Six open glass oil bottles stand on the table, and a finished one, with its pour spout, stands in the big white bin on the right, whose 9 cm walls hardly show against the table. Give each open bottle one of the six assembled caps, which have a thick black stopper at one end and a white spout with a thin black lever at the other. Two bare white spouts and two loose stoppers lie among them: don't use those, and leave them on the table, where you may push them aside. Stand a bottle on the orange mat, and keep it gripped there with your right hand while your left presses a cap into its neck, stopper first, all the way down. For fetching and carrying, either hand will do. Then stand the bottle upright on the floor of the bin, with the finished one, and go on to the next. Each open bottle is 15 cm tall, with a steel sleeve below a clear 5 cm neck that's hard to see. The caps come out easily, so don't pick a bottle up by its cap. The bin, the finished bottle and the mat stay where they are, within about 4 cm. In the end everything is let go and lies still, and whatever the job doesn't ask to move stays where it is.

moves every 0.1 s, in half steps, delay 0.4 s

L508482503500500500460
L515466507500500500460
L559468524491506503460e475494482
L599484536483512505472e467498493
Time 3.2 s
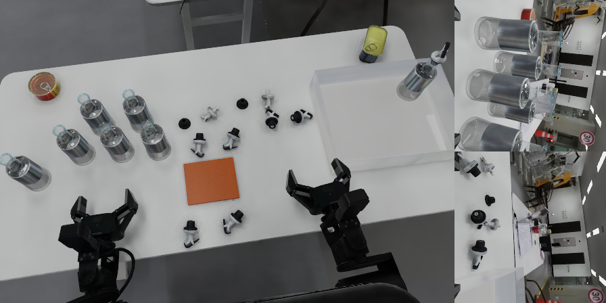C568 R549698323471511595595508529107e583658194 L429705308490516598598486513107e462661179

L626490545470528509485
L626498547459534514493
L617482553461534516500
L619480556459534514500e438512607
L616476559461532514500e444506643
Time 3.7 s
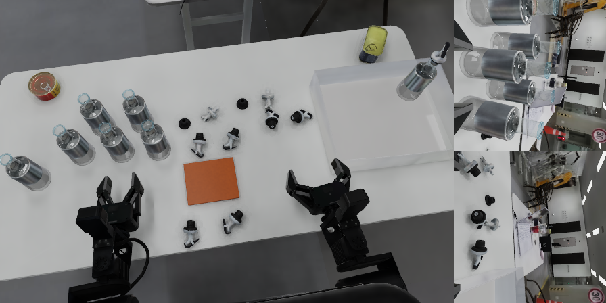C568 R549698323471511595595508529107e583658194 L442701312495527596599490508056e458661179

L611472563463536518500
L617474564459536516500
L619474568459534514500
L616480572470528511500
L610490571476522508500e546426651
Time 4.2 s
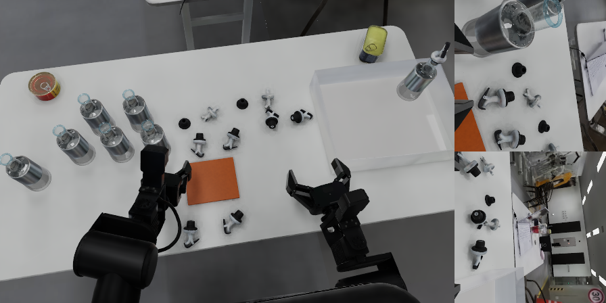C568 R549698323471511595595508529107e583658194 L475703323516569571598501478052e450661206

L575512551485512506500e527444598
L531522544497504506500
L511520520
L507506505
L504496503
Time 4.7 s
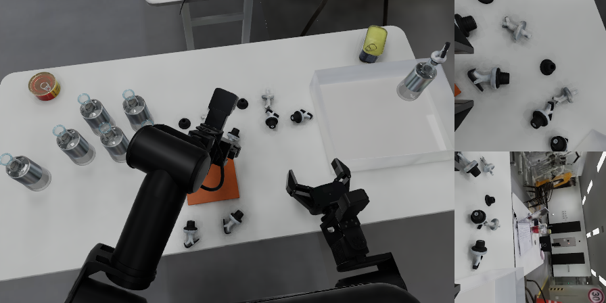C568 R549698323471511595595508529107e583658194 L501703337522586546590499457052e457652241

hold
hold
L503504505
L503510507
L504524513
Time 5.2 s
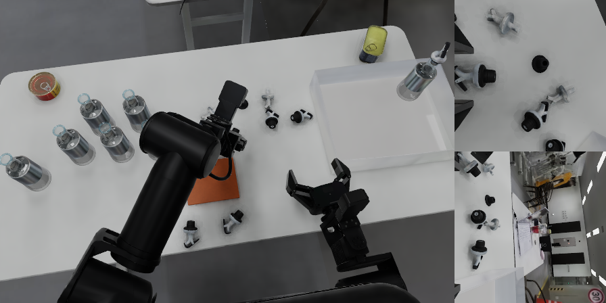C568 R549698323471511595595508529107e583658194 L502706340521587545590500457052e459648246

L507532519500504500500e488480524
L509536520e487476528
L494536523
L497528516
L505518509
L503506507
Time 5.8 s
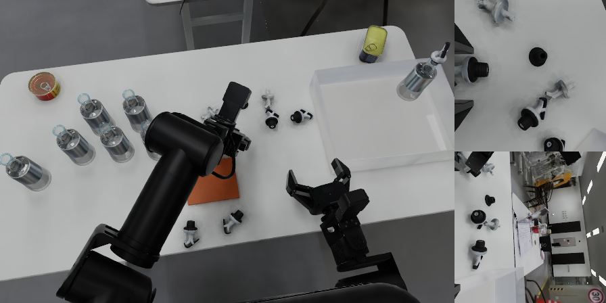C568 R549698323471511595595508529107e583658194 L505711342523586545590499456052e459646249

Le490492509
Le489494506
L489500502
L494502501
L496502501
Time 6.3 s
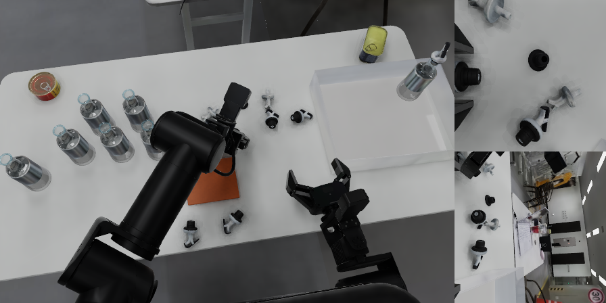C568 R549698323471511595595508529107e583658194 L506716345523587544589499455052e459644252

hold
hold
hold
hold
hold
